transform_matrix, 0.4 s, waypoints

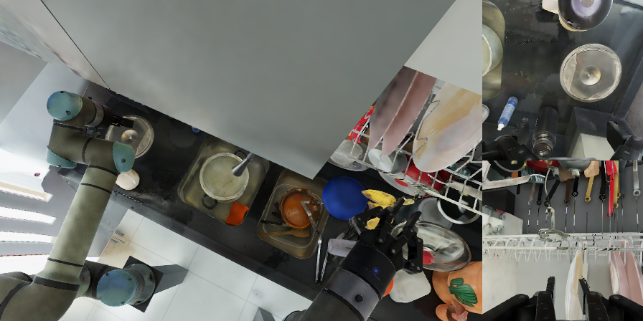R 466 -267 777, 93 -29 -21, 29 96 -3, 29. L 493 553 336, 29 6 -96, -21 98 0, 87. Camera 261 -32 1358, 27 13 -95, 43 -90 0
right matrix: -0.206 0.292 0.934 0.466 0.034 0.956 -0.292 -0.267 -0.978 -0.029 -0.207 0.777; gripper: 0.029
left matrix: -0.933 -0.213 0.289 0.493 -0.204 0.977 0.062 0.553 -0.295 -0.001 -0.955 0.336; gripper: 0.087

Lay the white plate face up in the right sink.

right matrix: -0.081 0.300 0.951 0.511 0.076 0.953 -0.294 -0.273 -0.994 0.049 -0.100 0.830; gripper: 0.030
